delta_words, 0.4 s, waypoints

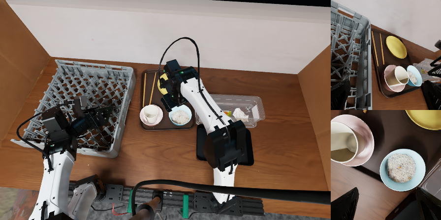R 45 679 377, -9 99 12, 86 2 51, 72. L -251 622 323, 49 36 79, 80 -56 -24, 91. Camera 849, 1 89 46, 100 -1 0

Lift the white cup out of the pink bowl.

R left 98 down 3 away 2 tipaway 1 cw 3 tipright 1 open 15 L right 7 up 3 near 2 tipaway 1 cw 3 tipright 2
